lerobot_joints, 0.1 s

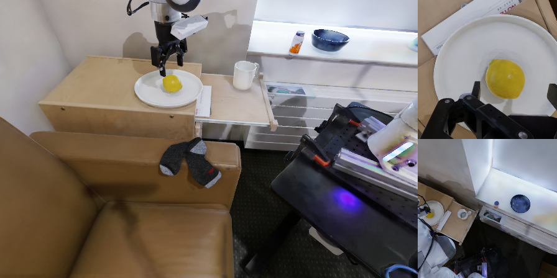R joints 3 50 23 -82 -23 127 19, 674 249 57, -1 -2 -100, -22 97 -2, 88. Camera 107 628 417, 48 -50 -72, -68 -73 5
{"j1.pos": 2.9, "j2.pos": 50.3, "j3.pos": 23.0, "j4.pos": -81.9, "j5.pos": -23.2, "j6.pos": 126.6, "j7.pos": 18.6, "grip.pos": 100}

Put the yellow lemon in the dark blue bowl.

{"j1.pos": 3.0, "j2.pos": 52.4, "j3.pos": 22.6, "j4.pos": -80.6, "j5.pos": -23.5, "j6.pos": 128.3, "j7.pos": 18.1, "grip.pos": 100}
